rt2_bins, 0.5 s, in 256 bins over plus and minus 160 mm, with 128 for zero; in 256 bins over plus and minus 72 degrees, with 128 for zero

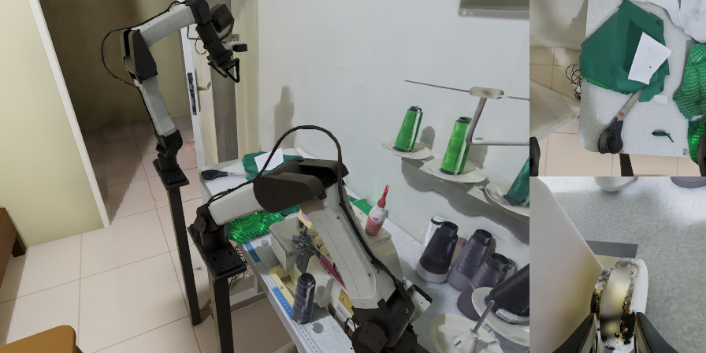R 254 -571 71, 77 31 -56, 21 -95 -24, 25. L 278 269 396, 45 -1 -89, 2 -100 2, 98. Camera -180 -806 659, 42 75 -51, 87 -49 0

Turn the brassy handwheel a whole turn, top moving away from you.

0 131 128 132 130 157 129 240 128 128 128 128 128 128 0
